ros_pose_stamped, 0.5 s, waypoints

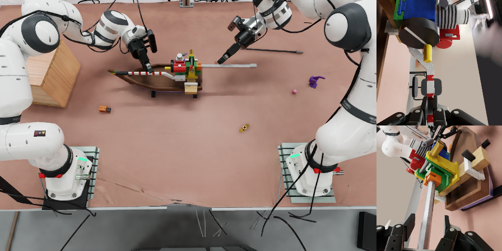R 432 -154 170, -59 73 -34, 51 2 -86, 48. L 377 164 178, -88 -47 2, 2 -1 100, 12. Camera -225 8 1027, 37 -1 -93, -2 -100 0
right_pose: {position: {x: 0.4322, y: -0.1535, z: 0.1698}, orientation: {x: -0.698, y: -0.427, z: 0.072, w: 0.570}}
right_gripper: {position: 0.0476}
left_pose: {position: {x: 0.3772, y: 0.1645, z: 0.1782}, orientation: {x: 0.603, y: -0.358, z: -0.373, w: 0.608}}
left_gripper: {position: 0.0120}

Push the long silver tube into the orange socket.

right_pose: {position: {x: 0.4140, y: -0.1623, z: 0.1745}, orientation: {x: -0.705, y: -0.551, z: -0.081, w: 0.440}}
right_gripper: {position: 0.0484}
left_pose: {position: {x: 0.3778, y: 0.1651, z: 0.1779}, orientation: {x: 0.605, y: -0.358, z: -0.371, w: 0.606}}
left_gripper: {position: 0.0000}
